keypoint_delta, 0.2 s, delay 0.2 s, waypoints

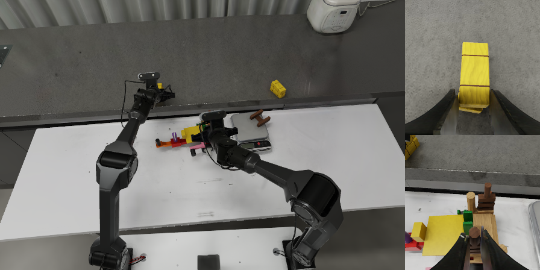R 15 755 506, -20 61 77, 97 3 23, 9. L -203 793 701, -2 71 71, 100 0 3, 28. Camera 933, -1 85 53, 100 2 0

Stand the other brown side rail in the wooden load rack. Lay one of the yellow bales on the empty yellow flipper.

R503520499510499503492499498 L501501500492499501504498502
